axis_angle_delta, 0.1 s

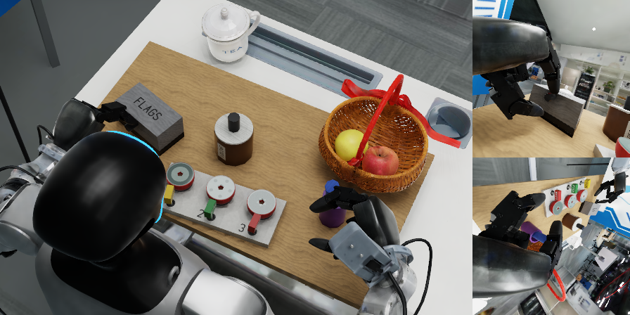R 248 -163 194, -12 80 -59, 84 40 36, 38, tips 11 62 136, 7 107 128, -39 46 65. L 310 231 109, 67 -37 -64, -64 15 -76, 33, tips -1 -63 124, 3 -107 125, -41 -44 58. Camera -313 -317 1216, 50 26 -83, 46 -89 0

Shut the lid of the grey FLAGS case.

right position: 0.0 0.0 0.0; rotation: -0.54 0.82 -0.20 0.1; gripper: 4.4; thumb: 0.0 0.1 0.0; index: 0.0 -0.1 0.0
left position: 0.0 0.0 0.0; rotation: -0.94 0.28 -0.20 0.1; gripper: 3.8; thumb: 0.0 -0.1 0.0; index: 0.0 0.0 0.0
